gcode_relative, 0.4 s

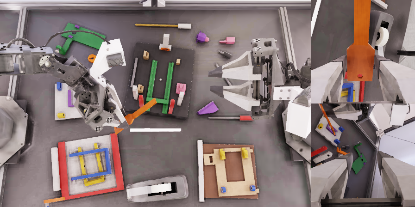R 34 -115 315, 7 96 -28, 57 19 80, 29. L -9 77 192, -36 -59 -72, -79 -22 57, 32. Camera -161 14 798, 30 -2 -96, -1 -100 1

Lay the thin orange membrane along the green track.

T1 G91 G1 X9.6 Y17.5 Z5.5 A-6.2 B-13.6 C1.8 S28.2
T2 G91 G1 X17.0 Y-11.0 Z20.6 A-11.9 B9.0 C0.8 S18.9
